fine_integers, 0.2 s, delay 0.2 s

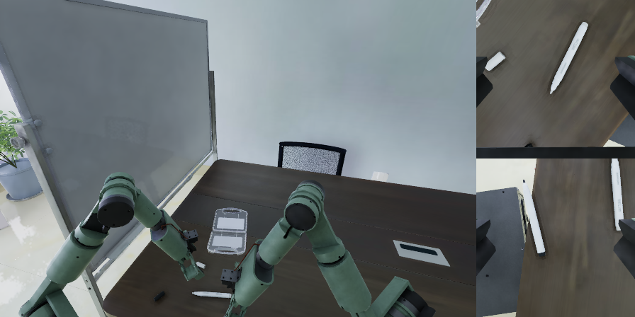R 417 27 137, 6 40 -91, 99 -14 0, 75. L 533 119 137, 16 -38 -91, -92 -39 0, 75. Base. Head 0 28. Camera 97 3 703, 89 0 -46, 0 -100 0
41736,2746,13705,-21411,-18596,-4586,7540,53340,11924,13736,23847,-15840,5122,7540,0,0,0,-1,4914

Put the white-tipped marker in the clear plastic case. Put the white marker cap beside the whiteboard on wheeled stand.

41744,2743,13705,-21415,-18594,-4589,7540,53343,11922,13741,23846,-15844,5134,7540,2028,-220,121,0,4915
